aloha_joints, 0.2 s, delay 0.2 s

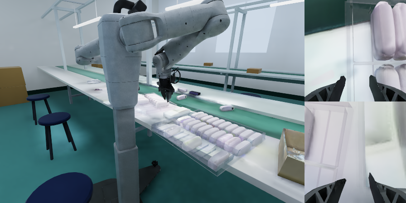R joints -166 71 145 -129 164 -14 -51, 263 28 102, 21 20 -96, 18 -97 -16, 33. L joints 155 -46 -143 -117 -51 59 -24, 229 453 84, 38 -13 -91, 0 -99 14, 33. Camera -215 -775 395, 41 86 -31, 90 -43 0
[2.697, -0.796, -2.489, -2.035, -0.895, 1.033, -0.428, 0.40, -2.891, 1.233, 2.530, -2.248, 2.854, -0.246, -0.898, 0.41]

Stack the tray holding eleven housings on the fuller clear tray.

[2.770, -0.740, -2.449, -2.127, -1.068, 1.038, -0.087, 0.40, -3.035, 1.613, 2.615, -2.040, 3.008, -0.533, -1.111, 0.40]
